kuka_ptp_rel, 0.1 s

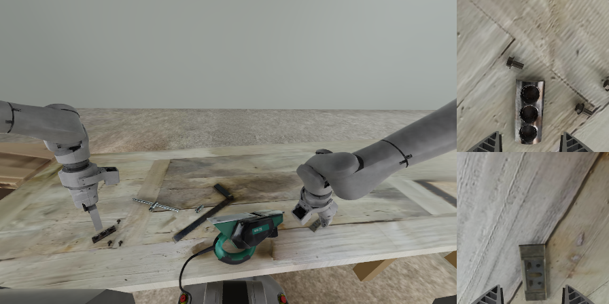R joints 43 -49 -148 -141 -10 -63 61, 262 -318 67, 22 -38 -90, 86 51 0, 47. L joints -62 70 158 -102 -48 61 -44, 232 509 80, -12 12 -99, -69 -73 0, 46. Base. Camera -118 27 611, 84 0 -54, 1 -100 1

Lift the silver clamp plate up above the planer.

R: GRIP(48.4)
L: PTP_REL {A1 -0.04, A2 0.79, A3 0.10, A4 0.00, A5 0.50, A6 -1.14, A7 0.09}
L: GRIP(45.6)
